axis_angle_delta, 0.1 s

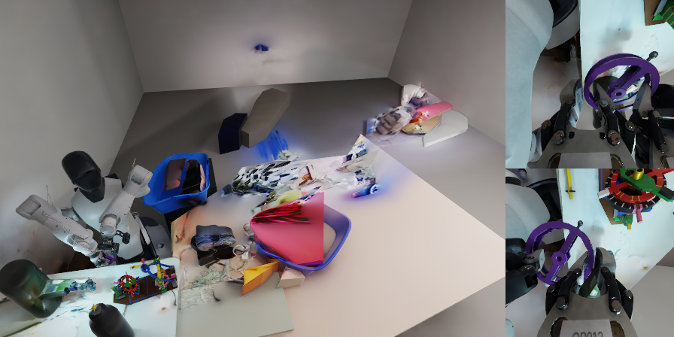R 366 -89 282, 2 10 -99, 96 -30 -1, 10. L 270 -57 283, -10 -31 -94, 96 -29 -1, 21. Camera 1532 217 1658, -66 42 -62, 53 85 0

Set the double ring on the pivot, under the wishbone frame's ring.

right position: 0.2 0.0 0.1; rotation: 0.05 -0.82 -0.57 0.3; gripper: 0.0
left position: 0.0 0.0 0.0; rotation: 0.78 -0.26 -0.58 0.2; gripper: 2.1
